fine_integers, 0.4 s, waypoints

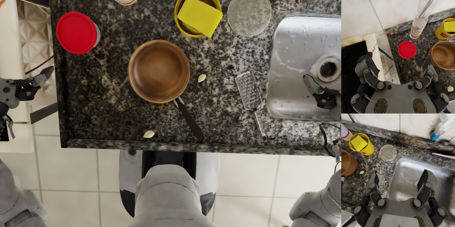R 450 -341 214, 76 23 -61, 28 -96 -2, 110. L 455 343 242, 79 -21 -58, -28 -96 -2, 121. Camera 472 24 767, -25 -1 -97, 4 -100 0
45018,-34133,21416,-26717,-3685,-13113,10985,45481,34252,24238,26730,-3949,13804,12060

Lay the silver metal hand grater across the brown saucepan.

35766,-32206,14173,-27409,-4893,-8930,3770,45481,34252,24238,26730,-3949,13804,12060
